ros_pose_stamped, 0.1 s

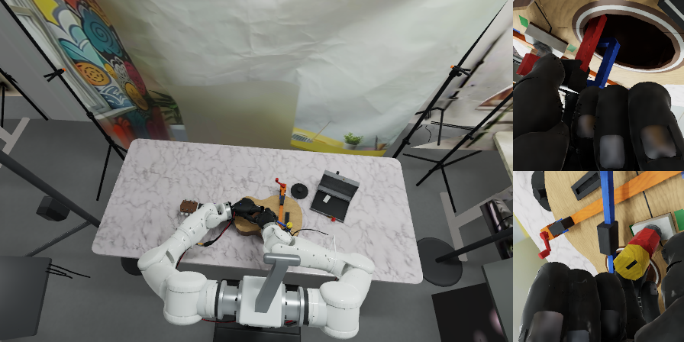R 369 -17 146, -1 0 -100, -95 -32 1, 46, tips 6 -124 213, 23 -171 203, 12 -122 113, 25 -126 115, 25 -115 98. L 402 30 120, -50 -68 -54, 81 -58 -1, 15, tips -8 153 187, 1 165 190, -9 130 109, -4 126 98, 9 126 85. Camera -80 13 1416, 50 3 -87, 7 -100 0
right_pose: {position: {x: 0.3686, y: -0.0174, z: 0.1464}, orientation: {x: 0.814, y: -0.581, z: -0.003, w: 0.001}}
right_gripper: {position: 0.0464}
right_thumb: {thumb_x: 0.0064, thumb_y: -0.1244, thumb_z: 0.2131}
right_index: {index_x: 0.0232, index_y: -0.1713, index_z: 0.2031}
right_middle: {middle_x: 0.0124, middle_y: -0.1218, middle_z: 0.1127}
right_ring: {ring_x: 0.0253, ring_y: -0.1258, ring_z: 0.1148}
right_little: {little_x: 0.0251, little_y: -0.1150, little_z: 0.0980}
left_pose: {position: {x: 0.4022, y: 0.0305, z: 0.1205}, orientation: {x: 0.779, y: 0.404, z: -0.430, w: 0.214}}
left_gripper: {position: 0.0147}
left_thumb: {thumb_x: -0.0078, thumb_y: 0.1533, thumb_z: 0.1870}
left_index: {index_x: 0.0014, index_y: 0.1649, index_z: 0.1897}
left_middle: {middle_x: -0.0086, middle_y: 0.1301, middle_z: 0.1089}
left_ring: {ring_x: -0.0040, ring_y: 0.1264, ring_z: 0.0975}
left_little: {little_x: 0.0086, little_y: 0.1257, little_z: 0.0851}

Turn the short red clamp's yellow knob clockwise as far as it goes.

right_pose: {position: {x: 0.3689, y: -0.0152, z: 0.1480}, orientation: {x: 0.844, y: -0.536, z: -0.001, w: -0.003}}
right_gripper: {position: 0.0495}
left_pose: {position: {x: 0.4022, y: 0.0304, z: 0.1205}, orientation: {x: 0.779, y: 0.404, z: -0.430, w: 0.213}}
left_gripper: {position: 0.0000}
left_thumb: {thumb_x: -0.0085, thumb_y: 0.1541, thumb_z: 0.1866}
left_index: {index_x: 0.0014, index_y: 0.1650, index_z: 0.1898}
left_ring: {ring_x: -0.0039, ring_y: 0.1264, ring_z: 0.0976}
